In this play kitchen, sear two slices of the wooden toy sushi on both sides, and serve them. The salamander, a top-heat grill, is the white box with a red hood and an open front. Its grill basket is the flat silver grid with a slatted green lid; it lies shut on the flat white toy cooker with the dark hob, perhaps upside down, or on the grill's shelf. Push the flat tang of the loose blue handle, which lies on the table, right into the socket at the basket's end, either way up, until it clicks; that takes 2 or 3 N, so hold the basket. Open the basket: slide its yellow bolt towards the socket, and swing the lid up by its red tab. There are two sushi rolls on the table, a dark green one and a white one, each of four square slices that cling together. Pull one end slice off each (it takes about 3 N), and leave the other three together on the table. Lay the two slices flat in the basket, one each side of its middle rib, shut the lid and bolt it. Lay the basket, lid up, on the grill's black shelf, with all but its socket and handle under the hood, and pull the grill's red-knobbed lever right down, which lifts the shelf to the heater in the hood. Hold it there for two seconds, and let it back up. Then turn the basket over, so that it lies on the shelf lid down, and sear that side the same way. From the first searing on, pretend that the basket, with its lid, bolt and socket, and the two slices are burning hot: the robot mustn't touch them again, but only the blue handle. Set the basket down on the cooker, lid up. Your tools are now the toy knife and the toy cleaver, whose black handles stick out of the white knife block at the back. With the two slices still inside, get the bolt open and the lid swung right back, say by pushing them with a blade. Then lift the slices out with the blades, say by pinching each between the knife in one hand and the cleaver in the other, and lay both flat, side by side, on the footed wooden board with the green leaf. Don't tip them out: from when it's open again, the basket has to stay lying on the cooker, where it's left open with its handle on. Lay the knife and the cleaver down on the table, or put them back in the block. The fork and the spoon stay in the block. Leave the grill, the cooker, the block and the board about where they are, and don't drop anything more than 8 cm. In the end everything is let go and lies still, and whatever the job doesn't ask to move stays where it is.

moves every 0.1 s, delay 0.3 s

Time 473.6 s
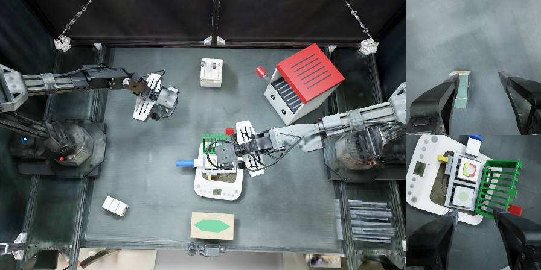C572 R519714305462592506470481593046 L466725342544590496468511406055

R496491520494471489500 L514499449505499475495
R496493520491471492500 L514501448506503476500
R495495520489471494500 L514503448509506478500
R496496518486471496500 L513504449517505481500
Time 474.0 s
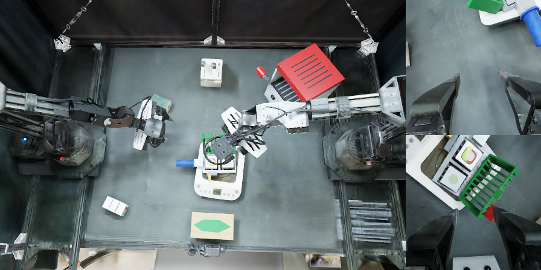C572 R519711312478597497434488574046 L472724324572569506479530407053

R496497518485471498500 L512506451524502484500
R497498518483472501500 L511506455527494485500
R496499517481472503500 L512503458526488484500
R496501516480473505500 L507501475516490489500
